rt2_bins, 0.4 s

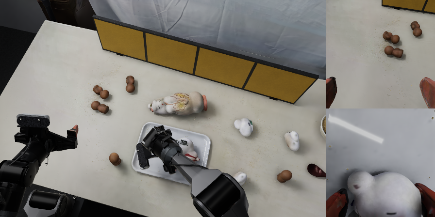R 272 1 29, 18 -18 -97, 87 49 7, 84. L 200 330 227, 74 14 -65, 17 -98 -2, 100. Camera -8 -48 985, 42 11 -90, 26 -97 0

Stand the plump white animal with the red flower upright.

0 132 131 159 158 137 89 56 160 133 142 126 106 133 0
